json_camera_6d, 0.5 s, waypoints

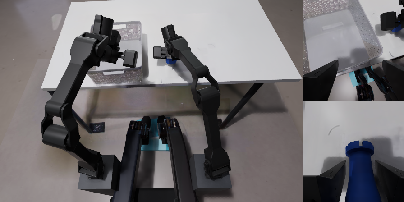R 104 -250 966, 5 -14 99, 100 4 -4, 38. L -131 -178 734, 20 -13 97, 96 22 -16, 66. Camera 748, -2 -51 -86
{"right": {"position": [0.104, -0.250, 0.966], "rotation": [0.038, -0.989, -0.140, 0.998, 0.044, -0.040], "gripper": 0.038}, "left": {"position": [-0.131, -0.178, 0.734], "rotation": [0.195, -0.966, -0.167, 0.961, 0.222, -0.164], "gripper": 0.066}}

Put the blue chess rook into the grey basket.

{"right": {"position": [0.104, -0.240, 0.958], "rotation": [0.041, -0.988, -0.150, 0.998, 0.049, -0.046], "gripper": 0.000}, "left": {"position": [-0.131, -0.178, 0.734], "rotation": [0.193, -0.967, -0.167, 0.962, 0.221, -0.163], "gripper": 0.066}}
